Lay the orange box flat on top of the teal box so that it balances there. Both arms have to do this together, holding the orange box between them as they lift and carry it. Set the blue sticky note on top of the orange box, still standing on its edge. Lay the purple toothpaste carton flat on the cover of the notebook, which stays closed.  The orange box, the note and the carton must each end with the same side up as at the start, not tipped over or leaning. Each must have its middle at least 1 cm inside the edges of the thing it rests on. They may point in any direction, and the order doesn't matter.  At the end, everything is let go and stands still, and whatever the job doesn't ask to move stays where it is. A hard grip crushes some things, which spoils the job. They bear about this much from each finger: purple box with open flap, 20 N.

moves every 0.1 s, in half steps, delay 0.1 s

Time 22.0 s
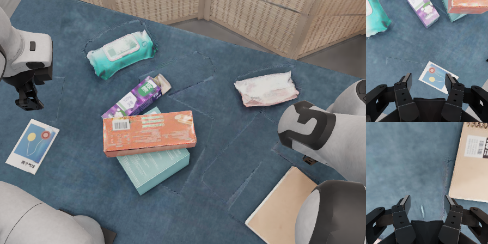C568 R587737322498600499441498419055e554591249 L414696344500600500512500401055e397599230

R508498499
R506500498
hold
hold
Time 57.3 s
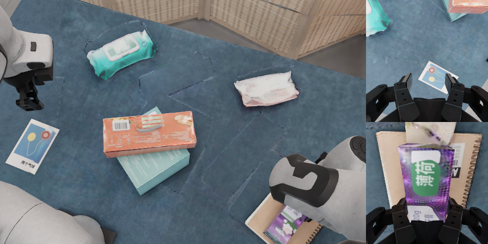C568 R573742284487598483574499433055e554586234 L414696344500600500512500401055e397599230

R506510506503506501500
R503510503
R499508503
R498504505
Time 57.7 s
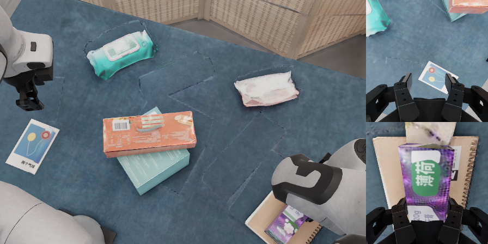C568 R574744284486598485572500431055e554586235 L414696344500600500512500401055e397599230

R496502506
R496500508
R496500508
R496500508
R496500508
R496500508
R496500508
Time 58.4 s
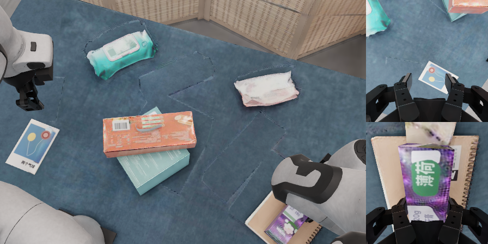C568 R574744284486598485572500431055e555587235 L414696344500600500512500401055e397599230

R498500505
hold
hold
hold
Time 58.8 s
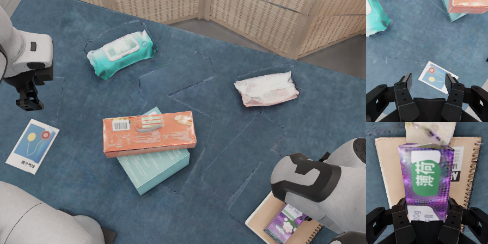C568 R574744284486598485572500431055e554587235 L414696344500600500512500401055e397599230

hold
R500498500500500500530
R500496500500500500530
R500490500500500500528
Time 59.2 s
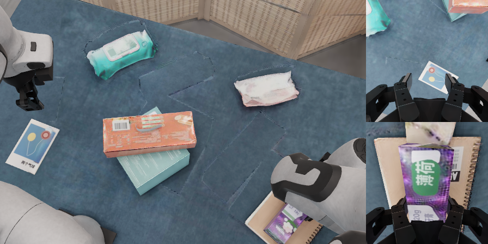C568 R574744284486598485572500431063e555587235 L414696344500600500512500401055e397599230

R499484498500500500515
R499460498
R499438496
R496404495
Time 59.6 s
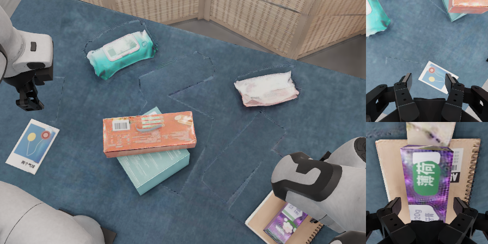C568 R574743285485598485572500431085e554586234 L414696344500600500512500401055e397599230

R498378494
R501372489
R505376484
R507412478499502492500
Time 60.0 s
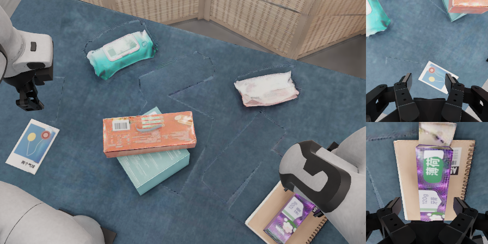C568 R573730287482597486573503431085e550584223 L414696344500600500512500401055e397599230

R509446476497502492500
R512474473495504491500
R511492471493504492500
R512496468493504492500
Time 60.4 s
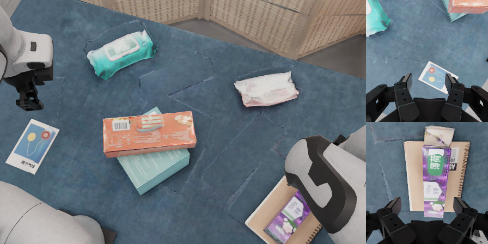C568 R572722288482598488573505432085e546584213 L414696344500600500512500401055e397599230

R511496471493502492500
R511496471493502492500
R511494471493502492500
R511494471493502492500
R511494471493502492500
R511494471493502492500
R511494471493502492500
R511494475496504493500
R509492482498502494500
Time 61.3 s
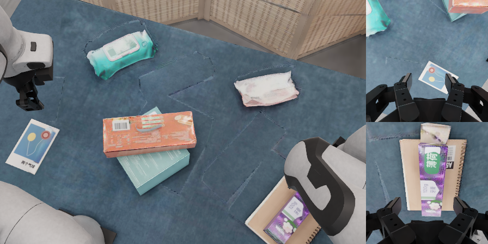C568 R573722286484598485573502431085e546584212 L414696344500600500512500401055e397599230

R505492490
R502494493
R501494496
R501496496
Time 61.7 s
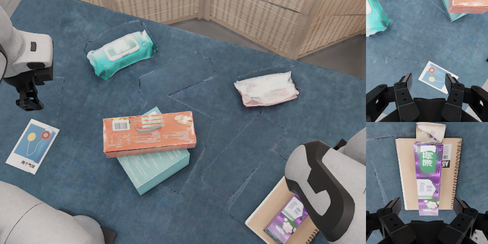C568 R574722285485598485572501431085e545584211 L414696344500600500512500401055e397599230

R501496496
R501496497
R501496497
R501496497
R501496497
R501496497
R501496497
R501496497
hold
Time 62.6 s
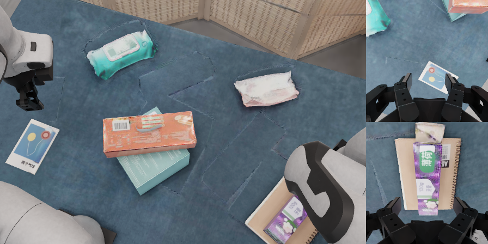C568 R574722285485598485572500431085e545584211 L414696344500600500512500401055e397599230

hold
hold
hold
hold
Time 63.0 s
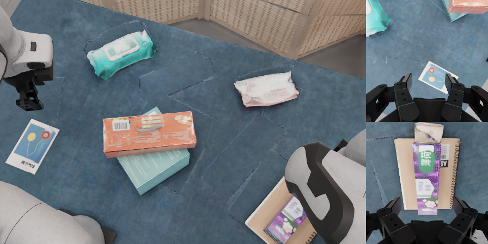C568 R574721284486598485572500431085e544584210 L414696344500600500512500401055e397599230

hold
hold
hold
hold
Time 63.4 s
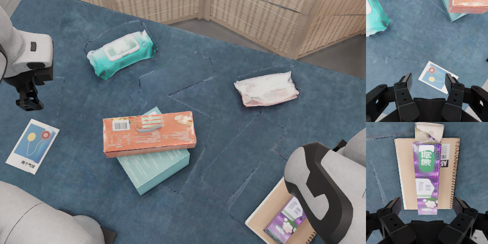C568 R574721284486598485572500431085e544584210 L414696344500600500512500401055e397599230

hold
hold
hold
hold
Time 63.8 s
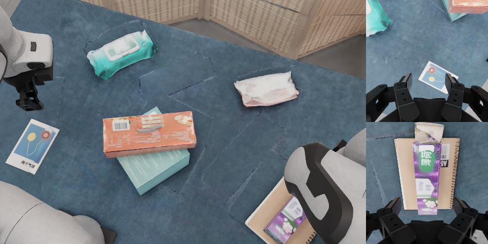C568 R574721284486598485572500431085e544584210 L414696344500600500512500401055e397599230

hold
hold
hold
hold
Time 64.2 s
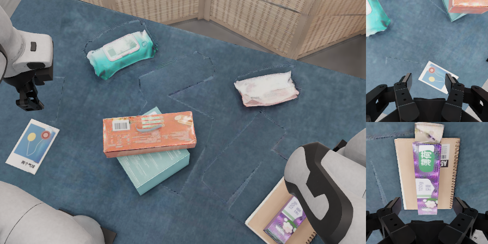C568 R574721284486598485572500431085e544584210 L414696344500600500512500401055e397599230

hold
hold
hold
hold
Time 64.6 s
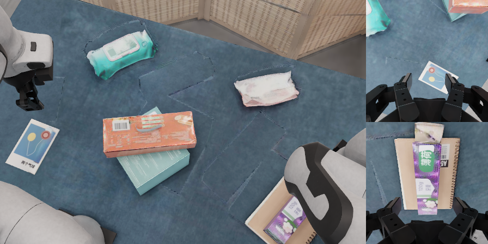C568 R574721284486598485572500431085e544584210 L414696344500600500512500401055e397599230

done
